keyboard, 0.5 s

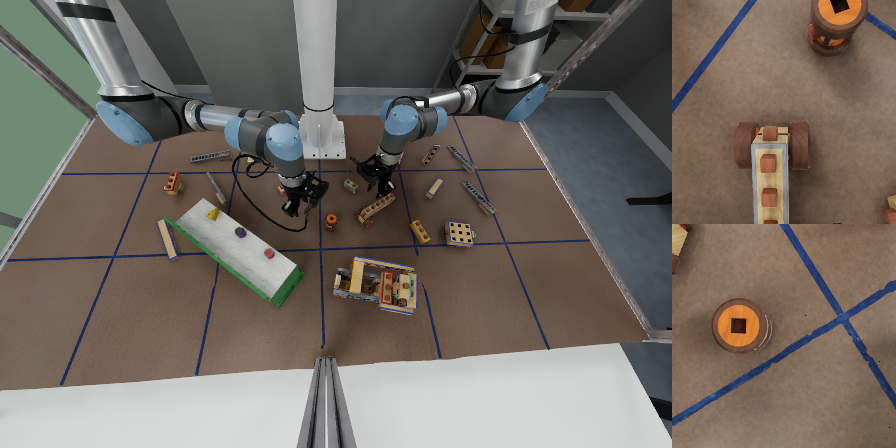R -97 647 361, 0 100 0, -46 0 -89, 62. L 180 669 448, -4 99 -9, -64 5 77, 43. Camera 809, 4 91 42, 100 -5 0

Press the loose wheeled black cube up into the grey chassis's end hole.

L> d3 f10 s7 i2 l1
